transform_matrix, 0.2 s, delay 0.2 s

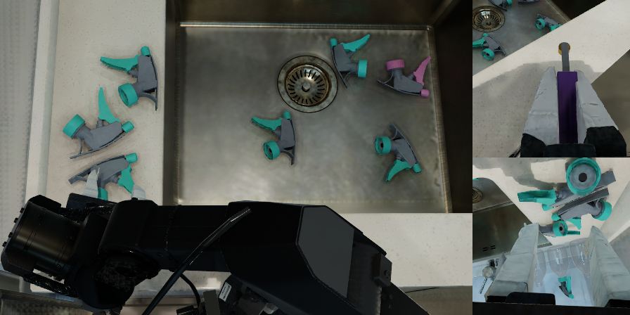R 336 54 279, 61 -4 -79, 35 91 23, 45. L 186 -144 276, 52 -73 -44, -77 -63 15, 16. Camera 149 -25 1063, 24 -10 -97, -19 -98 5
right matrix: -0.709 0.348 0.613 0.336 0.416 0.909 -0.035 0.054 -0.569 0.230 -0.789 0.279; gripper: 0.045
left matrix: 0.385 -0.766 0.516 0.186 -0.264 -0.627 -0.733 -0.144 0.885 0.146 -0.443 0.276; gripper: 0.016

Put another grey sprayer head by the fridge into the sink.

right matrix: -0.880 0.191 0.435 0.325 0.282 0.947 0.155 0.081 -0.382 0.259 -0.887 0.274; gripper: 0.046
left gripper: 0.000
